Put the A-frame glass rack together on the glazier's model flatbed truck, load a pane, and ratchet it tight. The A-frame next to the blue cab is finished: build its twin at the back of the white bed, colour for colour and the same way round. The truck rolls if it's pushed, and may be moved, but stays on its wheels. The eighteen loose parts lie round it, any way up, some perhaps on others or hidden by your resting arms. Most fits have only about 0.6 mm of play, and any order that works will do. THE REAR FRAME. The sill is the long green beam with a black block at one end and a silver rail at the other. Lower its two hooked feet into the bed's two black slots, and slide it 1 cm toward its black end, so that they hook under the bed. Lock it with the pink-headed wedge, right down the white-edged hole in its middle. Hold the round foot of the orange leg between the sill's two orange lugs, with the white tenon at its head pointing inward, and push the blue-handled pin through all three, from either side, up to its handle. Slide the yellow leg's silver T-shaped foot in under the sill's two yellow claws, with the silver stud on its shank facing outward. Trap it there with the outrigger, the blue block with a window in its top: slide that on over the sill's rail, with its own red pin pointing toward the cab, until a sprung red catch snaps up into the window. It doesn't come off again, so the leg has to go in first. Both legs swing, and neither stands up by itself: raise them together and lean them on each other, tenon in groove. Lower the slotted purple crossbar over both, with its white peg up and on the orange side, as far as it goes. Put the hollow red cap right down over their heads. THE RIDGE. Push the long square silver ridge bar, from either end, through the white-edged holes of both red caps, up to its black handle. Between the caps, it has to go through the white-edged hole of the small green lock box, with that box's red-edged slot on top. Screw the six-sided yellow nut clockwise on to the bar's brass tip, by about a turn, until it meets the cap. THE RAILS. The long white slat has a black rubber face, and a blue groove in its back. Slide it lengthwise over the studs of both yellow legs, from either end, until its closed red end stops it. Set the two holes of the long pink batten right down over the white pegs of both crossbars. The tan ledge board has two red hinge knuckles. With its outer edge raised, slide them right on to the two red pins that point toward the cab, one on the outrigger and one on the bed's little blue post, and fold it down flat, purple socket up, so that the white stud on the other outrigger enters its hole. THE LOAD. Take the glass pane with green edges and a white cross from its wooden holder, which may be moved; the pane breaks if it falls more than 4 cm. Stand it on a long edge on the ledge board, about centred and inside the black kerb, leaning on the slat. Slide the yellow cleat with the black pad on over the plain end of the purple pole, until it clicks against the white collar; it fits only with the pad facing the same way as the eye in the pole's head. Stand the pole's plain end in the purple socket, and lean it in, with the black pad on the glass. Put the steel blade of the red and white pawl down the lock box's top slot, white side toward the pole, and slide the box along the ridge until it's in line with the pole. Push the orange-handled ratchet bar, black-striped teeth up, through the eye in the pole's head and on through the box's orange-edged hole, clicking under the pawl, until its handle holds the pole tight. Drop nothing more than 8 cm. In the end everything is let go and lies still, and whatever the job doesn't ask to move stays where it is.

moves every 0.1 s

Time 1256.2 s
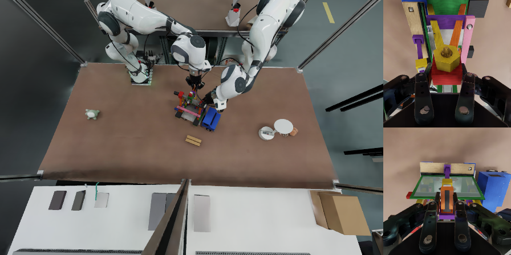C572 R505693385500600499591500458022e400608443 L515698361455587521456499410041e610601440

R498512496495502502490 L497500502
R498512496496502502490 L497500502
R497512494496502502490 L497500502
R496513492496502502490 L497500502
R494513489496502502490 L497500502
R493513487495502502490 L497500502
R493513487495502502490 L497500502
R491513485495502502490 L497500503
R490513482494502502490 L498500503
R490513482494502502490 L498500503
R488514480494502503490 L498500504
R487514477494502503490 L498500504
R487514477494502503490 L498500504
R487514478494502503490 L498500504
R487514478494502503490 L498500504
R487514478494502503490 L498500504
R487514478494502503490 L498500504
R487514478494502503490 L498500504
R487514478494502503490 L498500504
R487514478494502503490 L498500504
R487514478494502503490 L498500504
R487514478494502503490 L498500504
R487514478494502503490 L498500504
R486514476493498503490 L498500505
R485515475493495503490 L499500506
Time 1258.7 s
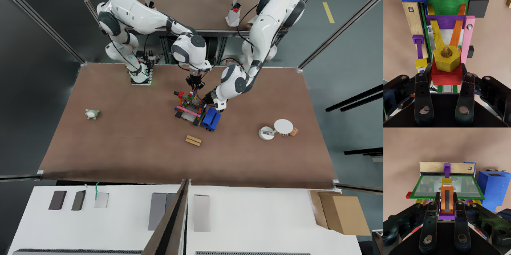C572 R505693385499600499591500458022e400608443 L515698361455587521456499410041e610601440

R484516474493500503490 L499500506
R483516472493505503490 L500500507
R482517472492511504490 L500500508
R481518471492515504490 L500500509
R480519469492508504490 L500500509
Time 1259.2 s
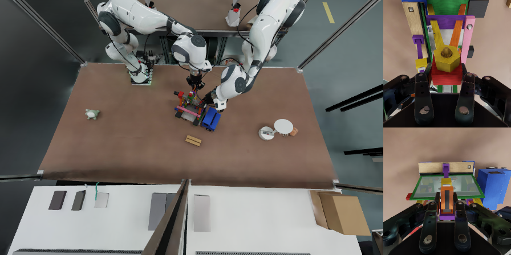C572 R506693385500600498589499454022e401609443 L515698361455587521456499410041e610601440

R478519468492500505490 L500500509
R478519468492494504490 L500500509
R479519468492489504490 L500500509
R479519468492495504490 L500500509
R478519468493503504490 L500500509
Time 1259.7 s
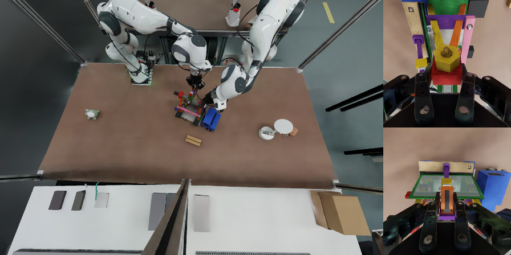C572 R506693385499600497591500458022e401609443 L515698361455587521456499410041e610601440

R478519469493509504490 L500500509
R478519469493514504490 L500500509
R478519469493508504490 L500500509
R477518469493500505490 L500500509
R477518469493494505490 L500500509
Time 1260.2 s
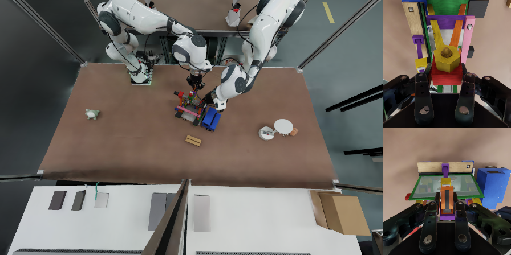C572 R506693385500600497589499454022e401609443 L515698361455587521456499410041e610601440

R477519468493490505490 L500500509
R477518469493495504490 L500500509
R477518469493503504490 L500500509
R477518469493504504490 L500500509
R477518469493504504490 L500500509
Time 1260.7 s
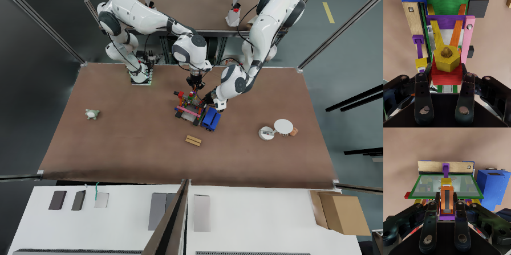C572 R506693385499600497590499457022e401609443 L515698361455587521456499410041e610601440

R477518469493503504490 L500500509
R477518469493503504490 L500500509
R477518469493503504490 L500500509
R477518469493503504490 L500500509
R477518469493503504490 L500500509
R477518469493503504490 L500500509
R477518469493503504490 L500500509
R477518469493503504490 L500500509
R479515474494502504490 L500500507
R482512478495501503490 L501500506
R483510482497501503490 L500500505
R484508485497501502490 L500500504
R485506488498501502490 L500500503
R486505490 L500500502
R488504492499501501490 L500500501
R489503494 L500500500
R491503494
R492502494500501501490
R493502494
R493502493
R493502493
R493502493
R493502493
R493502494
R493502494 L500500500500500500520
R493502494 L500500500500500500520
R493502494 L500500500500500500520
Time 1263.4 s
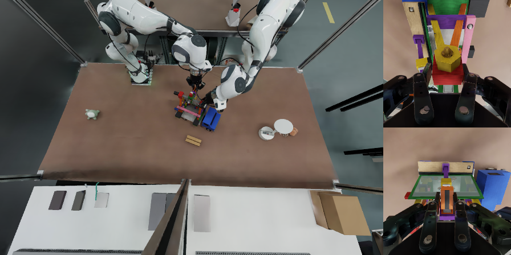C572 R506693385500600497590499457022e401609443 L515698361455587521456499410046e610601440

R493503494 L500500499500499500515
R493503494 L501499496
R493503494 L501499496
R493503494 L501499496
R493503494 L500499496
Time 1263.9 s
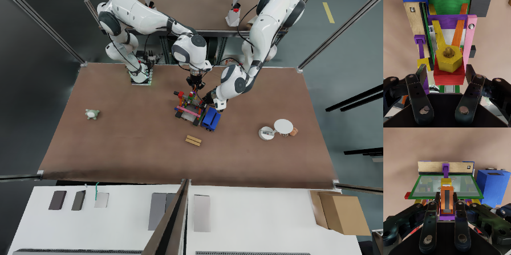C572 R506693385500600497590499457022e401609443 L515698362456587522455500411061e610601440

R493503494 L500499497
R493503494 L499499498
R493503494 L499499498
R493503494
R493503494
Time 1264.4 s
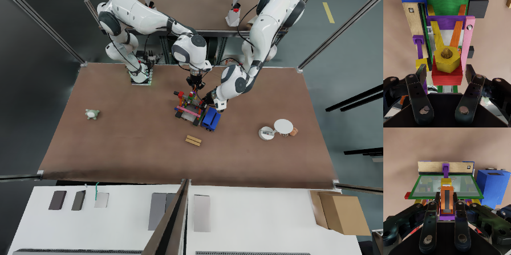C572 R506693385500600497590499457022e401609443 L515698361455587521456499410061e610601440

R493503494
R493503494
R493503494
R493503494
R493503494
R493503494
R493503494
R493503494 L504491499
R493503494 L509481497
R493503494 L508477496502502500500
R493503494 L507475495504503500500
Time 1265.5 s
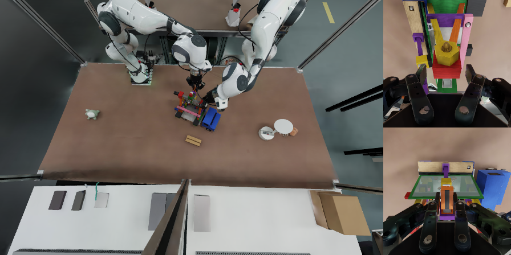C572 R506693385500600497590499457022e401609443 L516694361454587521457499410061e611600442

R493503494 L504476493506505499500
R493503494 L501478491507505499500
R493503494 L495485490508506498460
R493503494 L490492489508506498460
R493503494 L485499488509506498460
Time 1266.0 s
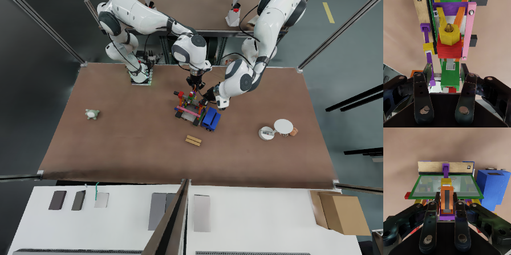C572 R506693385500600497590499457022e401609443 L515685362455584529453505412038e611601440

R493503494 L483503487509507498460
R493503494 L482503486509507498470
R493503494 L482502487509507498479
R493503494 L481501487509507498491
R493503494 L481500488508507498500
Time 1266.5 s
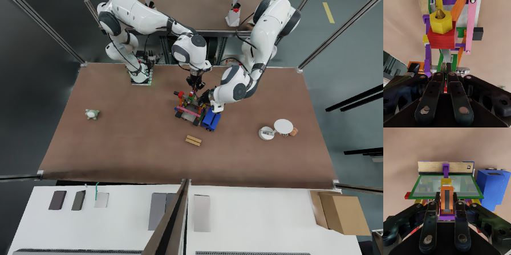C572 R506693385500600497590499457022e401609443 L509684361457581540447513416000e606606431

R493503494 L481499489508506498500
R493503494 L482499489508506498500
R493503494 L482500489508507498500
R493503494 L482500489508507498500
R493503494 L484502489508506498500
